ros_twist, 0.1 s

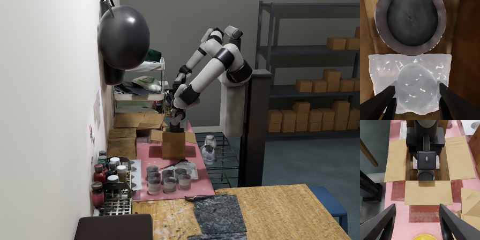R 246 -264 241, 6 76 -64, 100 -8 0, 50. L 279 -62 67, -1 -5 -100, -100 8 1, 46. Camera 453 1796 897, -10 -93 -34, -99 11 0

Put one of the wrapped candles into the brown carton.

right_twist: {linear: {x: 0.000, y: 0.000, z: 0.000}, angular: {x: 0.00, y: 0.00, z: 0.00}}
right_gripper: {position: 0.050}
left_twist: {linear: {x: 0.004, y: 0.000, z: -0.027}, angular: {x: 0.00, y: 0.00, z: 0.00}}
left_gripper: {position: 0.041}
